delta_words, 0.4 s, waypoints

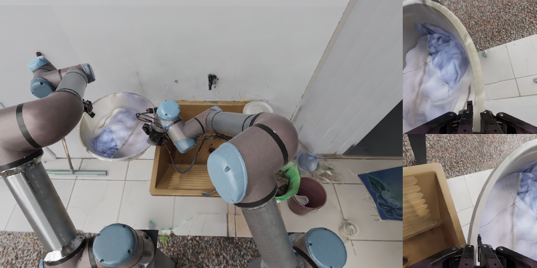R -235 942 590, -37 91 18, -86 -41 30, 6. L -545 915 709, 34 93 -10, -90 36 25, 8. Camera 1856, -1 84 54, 100 1 0

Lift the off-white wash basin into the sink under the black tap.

R right 64 up 7 away 8 tipnear 1 ccw 1 tipright 1 close 6 L right 61 down 6 away 5 tipnear 1 ccw 1 close 8
